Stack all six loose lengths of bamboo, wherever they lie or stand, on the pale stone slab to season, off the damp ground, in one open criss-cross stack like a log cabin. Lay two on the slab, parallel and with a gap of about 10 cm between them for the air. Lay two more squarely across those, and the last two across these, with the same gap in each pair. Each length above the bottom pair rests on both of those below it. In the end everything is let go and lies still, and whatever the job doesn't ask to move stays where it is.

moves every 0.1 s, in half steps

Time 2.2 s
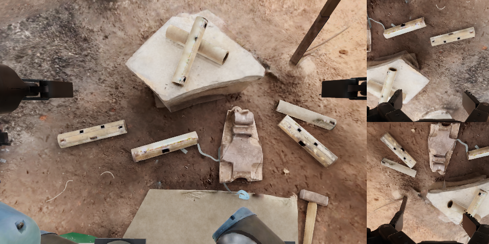C568 R573599305503587549400503501088 L430600308502588547400501502088

R481518521
R463534544498504500500
R440556570496506502500
R433564582494510502500
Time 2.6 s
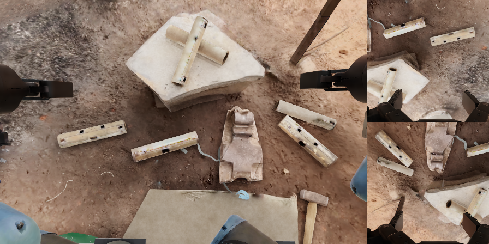C568 R566605313504588547400503504088 L430600308502588547400501502088

R420576591494510504500
R418578595494512502500
R416580597494514504500
R416580597492514502500
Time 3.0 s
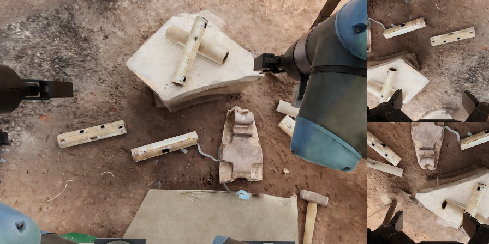C568 R553618328506590544401501510088 L430600308502588547400501502088

R416578597492514502500
R416576599494512502500
R416576599494512504500
R416576599494512504500
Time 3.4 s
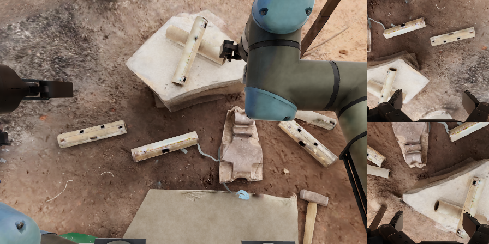C568 R536634348508592538402500519088 L430600308502588547400501502088

R416576599494514502500
R418576599494514502500
R418576599494514502500
R418576599494512502500
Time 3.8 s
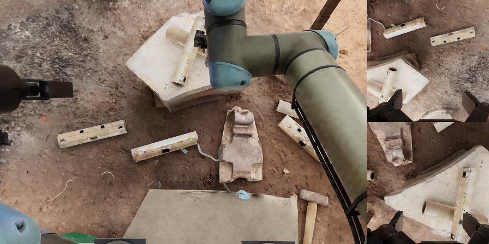C568 R521648366510594534404500528088 L430600308502588547400501502088

R416578599494512502500
R416578599494512502500
R418578595492512504500
R420574593494512502500
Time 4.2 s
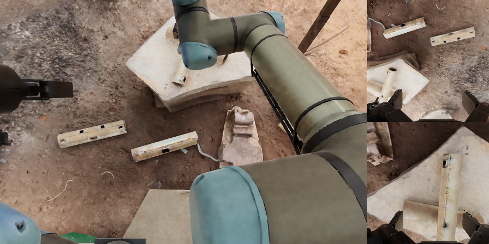C568 R506661384511595529406500535088 L430600308502588547400501502088

R431562578496508502500
R440554566498506500500
R468530536
R487514517
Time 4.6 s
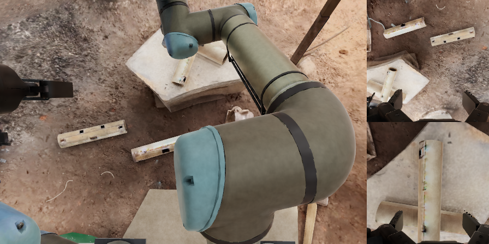C568 R497670394511596527407500538088 L430600308502588547400501502088

hold
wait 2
R505524512
R509550523
R512580529498502502500
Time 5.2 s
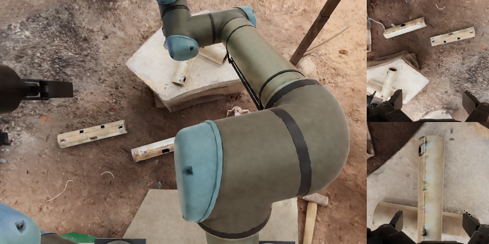C568 R498675396511596527408500538088 L430600308502588547400501502088

R510586529
R511580525
R507568520
R505552516
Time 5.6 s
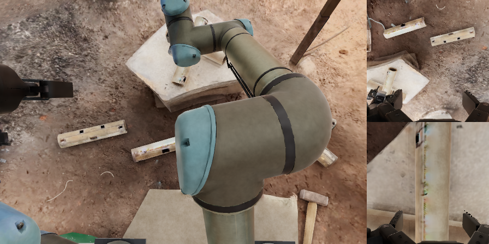C568 R499689400511596526408500539088 L430600308502588547400501502088

R503546512
R502522508500500500460
R500502502500500500460
R500494500500500500460
